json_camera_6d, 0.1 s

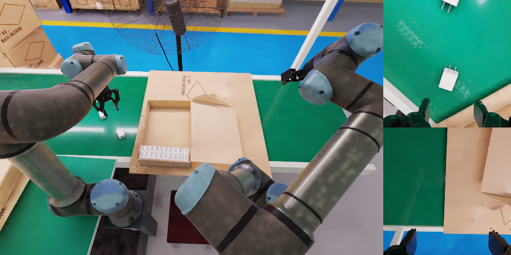R 385 -168 753, -1 8 100, -100 -1 -1, 88. L -399 -79 1008, 16 80 58, 69 -52 51, 58. Camera 945, 1 -56 -83
{"right": {"position": [0.385, -0.168, 0.753], "rotation": [-0.009, 0.997, -0.081, -1.000, -0.010, -0.009], "gripper": 0.088}, "left": {"position": [-0.399, -0.079, 1.008], "rotation": [-0.708, -0.316, 0.631, 0.686, -0.517, 0.512], "gripper": 0.058}}

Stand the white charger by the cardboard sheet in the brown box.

{"right": {"position": [0.385, -0.168, 0.753], "rotation": [-0.009, 0.997, -0.081, -1.000, -0.010, -0.009], "gripper": 0.088}, "left": {"position": [-0.406, -0.055, 1.053], "rotation": [-0.467, -0.344, 0.814, 0.854, -0.416, 0.313], "gripper": 0.058}}
